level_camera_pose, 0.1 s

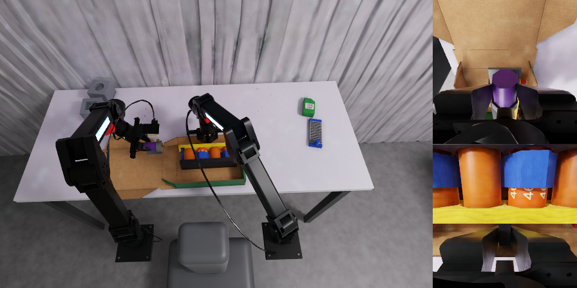R -52 965 568, 1 100 -9, -100 0 -5, 14. L -280 858 491, 43 90 3, -5 -1 100, 34. Camera 1004, -1 87 50, 100 2 0
R487741392501600491400500495014 L430714373543590503495499600034

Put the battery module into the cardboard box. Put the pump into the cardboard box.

R487743390501599488400501495000 L438714368543590503494499600000
